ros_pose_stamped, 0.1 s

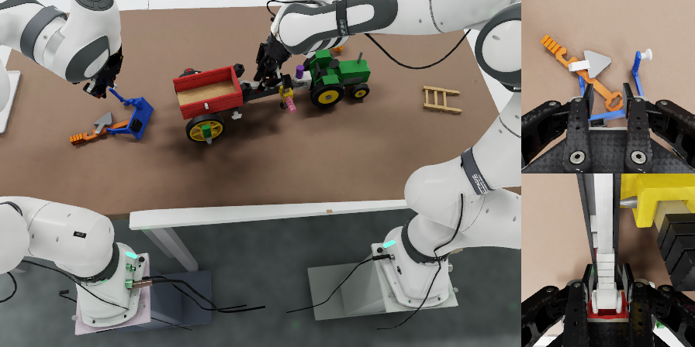R 462 -22 103, -10 40 -91, -98 -22 1, 35. L 415 395 158, 17 31 -93, 90 -44 1, 35. Camera -235 17 914, 44 -3 -90, -6 -100 0
right_pose: {position: {x: 0.4621, y: -0.0215, z: 0.1028}, orientation: {x: -0.763, y: 0.611, z: 0.166, w: 0.126}}
right_gripper: {position: 0.0351}
left_pose: {position: {x: 0.4152, y: 0.3950, z: 0.1575}, orientation: {x: -0.835, y: -0.519, z: -0.158, w: 0.090}}
left_gripper: {position: 0.0351}

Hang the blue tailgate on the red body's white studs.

right_pose: {position: {x: 0.4639, y: -0.0187, z: 0.1086}, orientation: {x: -0.762, y: 0.611, z: 0.167, w: 0.132}}
right_gripper: {position: 0.0357}
left_pose: {position: {x: 0.4270, y: 0.3622, z: 0.1437}, orientation: {x: -0.806, y: -0.569, z: -0.134, w: 0.094}}
left_gripper: {position: 0.0356}
